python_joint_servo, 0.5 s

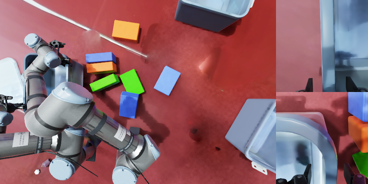R joints -38 -155 -60 -65 100 47, 531 402 258, -24 -2 -97, 8 -100 0, 53. L joints -4 -135 -109 -25 85 82, 194 712 255, 9 0 -100, 7 -100 0, 53. Camera 428 -198 1190, -4 5 -100, 11 -99 -6
right.servo_j([-0.658, -2.702, -1.049, -1.134, 1.752, 0.820])
right.gripper.move(0.053)
left.servo_j([-0.064, -2.361, -1.904, -0.436, 1.484, 1.429])
left.gripper.move(0.053)

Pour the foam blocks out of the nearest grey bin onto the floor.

right.servo_j([-0.657, -2.642, -1.058, -1.180, 1.751, 0.820])
right.gripper.move(0.087)
left.servo_j([-0.062, -2.277, -1.912, -0.513, 1.484, 1.431])
left.gripper.move(0.087)
